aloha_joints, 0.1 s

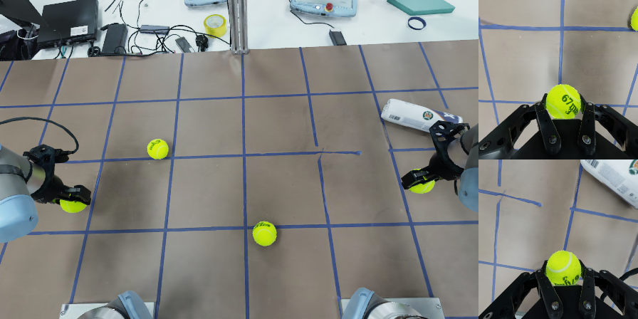R joints 57 -91 130 -130 -89 -44, 405 -475 97, -1 0 -100, 20 -98 0, 66. L joints -55 -87 -134 -48 90 33, 381 476 89, 0 1 -100, 3 -100 -1, 65. Camera 178 -12 791, 41 3 -91, -2 -100 -4
[-0.968, -1.520, -2.341, -0.834, 1.569, 0.580, 0.75, 0.991, -1.594, 2.274, -2.271, -1.553, -0.771, 0.76]

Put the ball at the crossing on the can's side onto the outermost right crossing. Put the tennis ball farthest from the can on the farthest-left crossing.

[-0.814, -1.409, -2.548, -0.736, 1.565, 0.734, 0.28, 0.810, -1.736, 2.520, -2.374, -1.548, -0.952, 0.30]
